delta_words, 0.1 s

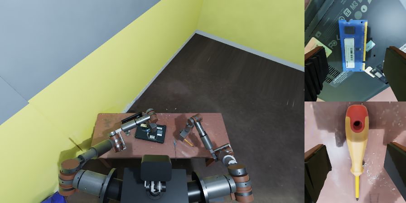R 288 1340 551, 0 100 0, 67 0 74, 53. L -10 1315 622, 0 100 0, 53 0 -85, 52. Camera 1384, 1 82 57, 100 -1 0

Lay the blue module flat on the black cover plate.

R down 11 tipaway 0 close 7 L right 1 down 11 near 2 tipaway 0 close 4
